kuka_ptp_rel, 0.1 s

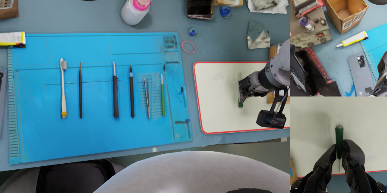R joints -146 61 83 -99 -112 -2 -23, 278 -391 35, -18 2 -98, 12 99 0, 9. L joints 109 -79 -122 -134 51 -30 -61, 356 336 219, 78 -24 -58, -29 -96 -1, 121. Camera 141 191 852, 15 -33 -93, -6 -94 33

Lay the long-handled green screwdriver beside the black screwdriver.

R: PTP_REL {A1 1.49, A2 0.16, A3 -0.47, A4 -0.78, A5 -0.01, A6 0.00, A7 -0.50}
R: GRIP(2.8)
